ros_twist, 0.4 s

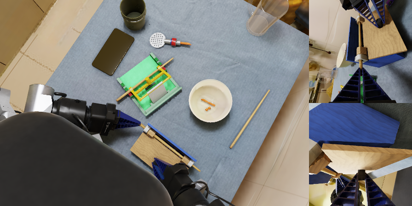R 137 -80 60, 29 65 -70, -89 -9 -45, 16. L 205 28 83, 36 -88 -32, -57 7 -82, 6. Camera 167 -56 904, 14 9 -99, 52 -85 0

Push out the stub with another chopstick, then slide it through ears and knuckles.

right_twist: {linear: {x: 0.000, y: 0.000, z: 0.000}, angular: {x: 0.00, y: 0.00, z: 0.00}}
right_gripper: {position: 0.029}
left_twist: {linear: {x: 0.000, y: 0.001, z: -0.001}, angular: {x: 0.00, y: 0.00, z: 0.00}}
left_gripper: {position: 0.000}
